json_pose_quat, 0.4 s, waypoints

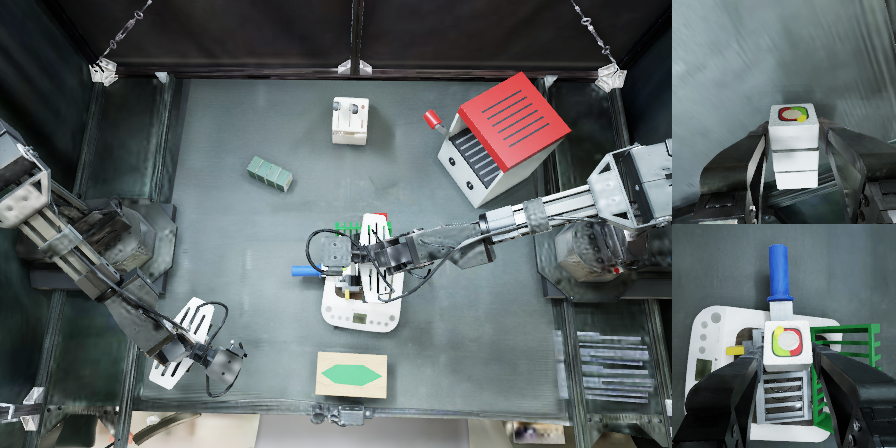R -49 12 98, 7 50 -86, 100 1 9, 36. L -192 299 49, 1 1 -100, -91 41 -1, 37. Camera -250 27 990, 30 1 -95, 2 -100 0
{"right": {"position": [-0.049, 0.012, 0.098], "rotation": [0.152, -0.669, -0.695, -0.213], "gripper": 0.036}, "left": {"position": [-0.192, 0.299, 0.049], "rotation": [0.007, -0.545, 0.838, 0.000], "gripper": 0.037}}

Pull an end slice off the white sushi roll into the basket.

{"right": {"position": [-0.049, 0.009, 0.090], "rotation": [0.156, -0.665, -0.698, -0.216], "gripper": 0.000}, "left": {"position": [-0.193, 0.299, 0.031], "rotation": [0.008, -0.545, 0.838, 0.000], "gripper": 0.000}}
